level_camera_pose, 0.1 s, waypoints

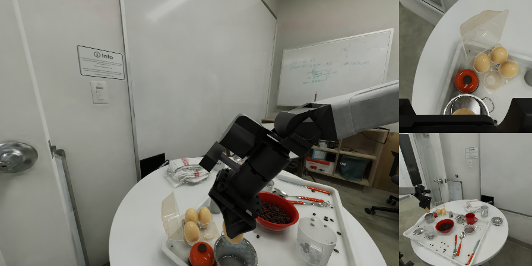R 79 277 272, -50 85 17, 32 0 95, 41. Camera 426, 0 24 97, 100 -1 0
R520569318450585517532500595041

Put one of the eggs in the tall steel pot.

R521583318455588516533499595035
